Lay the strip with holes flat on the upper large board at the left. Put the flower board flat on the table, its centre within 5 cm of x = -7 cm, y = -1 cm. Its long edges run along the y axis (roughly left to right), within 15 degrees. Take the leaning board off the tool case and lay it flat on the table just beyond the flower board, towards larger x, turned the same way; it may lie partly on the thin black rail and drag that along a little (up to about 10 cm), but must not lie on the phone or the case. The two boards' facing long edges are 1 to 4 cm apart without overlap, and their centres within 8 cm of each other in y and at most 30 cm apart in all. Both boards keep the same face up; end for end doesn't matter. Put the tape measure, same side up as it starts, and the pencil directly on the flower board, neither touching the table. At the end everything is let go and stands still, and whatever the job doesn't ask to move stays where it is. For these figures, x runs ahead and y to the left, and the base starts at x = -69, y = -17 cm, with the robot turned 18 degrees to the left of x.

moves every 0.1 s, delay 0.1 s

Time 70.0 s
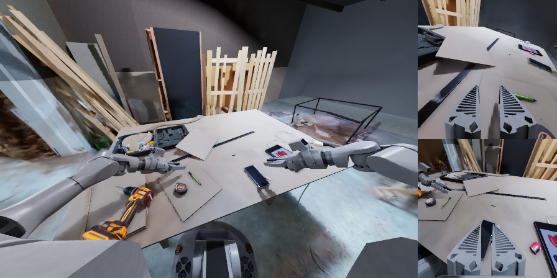C533 R580618369449563559574498567029e627566238 L455641387561560551574481435059e386560263 E500533

L496500507
L497499506
L498500504
L498500504
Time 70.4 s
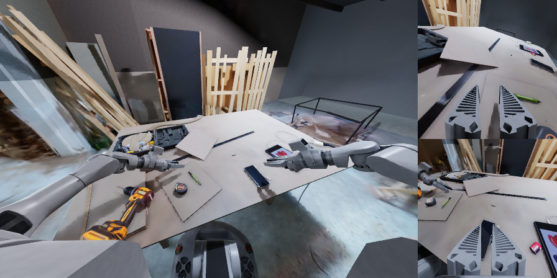C533 R580618369449563559574498567029e627566238 L453641390561560551574481435059e387560265 E500533

L498501504
L498501504
L500500502
hold
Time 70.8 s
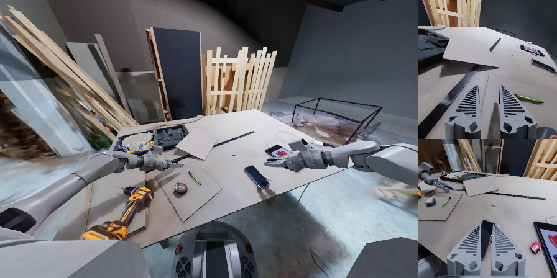C533 R580618369449563559574498567029e627566238 L451641392561560551574481435059e387560266 E500533

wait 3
L501509500
L501518500
L502517498
L504511496
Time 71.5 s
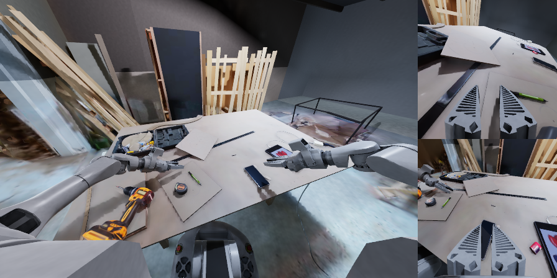C533 R580618369449563559574498567029e627566238 L452645391561560551573481435059e388561267 E500533

L505508493
L506507491
L508504490
L507501490
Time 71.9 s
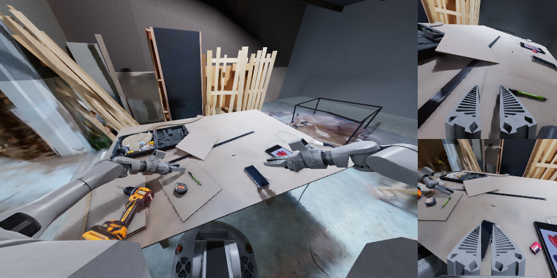C533 R580618369449563559574498567029e627566238 L454647389561560551573481435059e389563265 E500533

L508501487
L509502486
L512503483
L513504481
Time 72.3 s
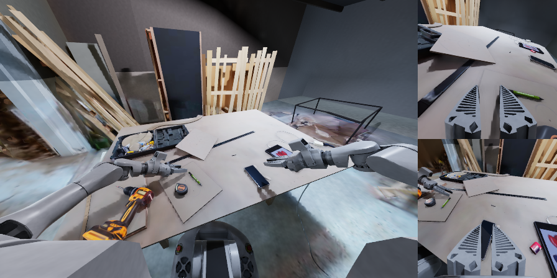C533 R580618369449563559574498567029e627566238 L458647386561560552574482435059e388563262 E500533

L514504479
L514504479
L514505479
L513506479
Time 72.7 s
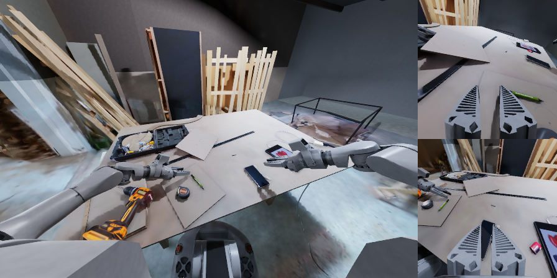C533 R580618369449563559574498567029e627566238 L463646380561559552574482435059e387563258 E500533

L514506478
L514506478e500505486
L509506483e501505490
L508506486
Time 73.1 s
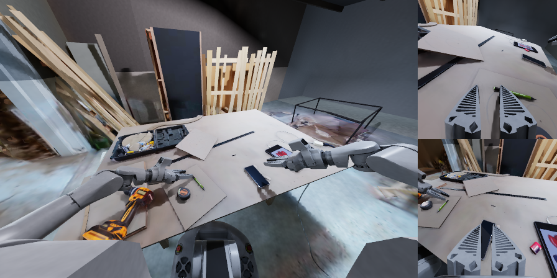C533 R580618369449563559574498567029e627566238 L468646374561559552573482435059e386563254 E500533

L508506486
L509506485
L507506487
L506506488
